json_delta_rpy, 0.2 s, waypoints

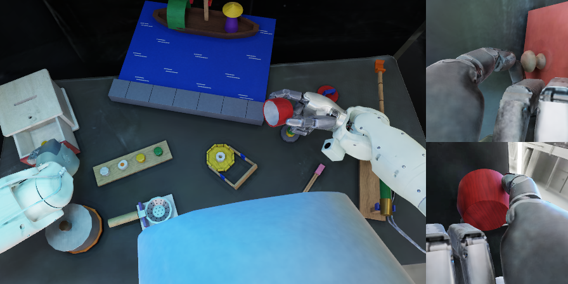R 452 -139 187, -26 93 26, -84 -35 41, 59, tips -49 -62 202, -47 -133 201, -20 -77 98, -1 -80 91, 17 -86 81. L 428 422 44, 15 63 -77, 96 -28 -4, 0, tips -37 94 187, -38 99 187, -20 75 101, 0 78 94, 18 84 83. Camera 173 44 791, 36 -4 -93, -11 -99 0

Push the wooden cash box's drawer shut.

{"right": {"position": {"x": 0.1, "y": 0.1, "z": -0.5}, "rotation": {"roll": -0.2, "pitch": 0.2, "yaw": 0.0}, "grip": 0.17, "thumb": {"thumb_x": 0.0, "thumb_y": 0.1, "thumb_z": 0.0}, "index": {"index_x": 0.1, "index_y": 0.3, "index_z": 0.0}}, "left": {"position": {"x": 12.8, "y": 4.5, "z": 0.1}, "rotation": {"roll": -0.4, "pitch": 1.0, "yaw": -1.3}}}
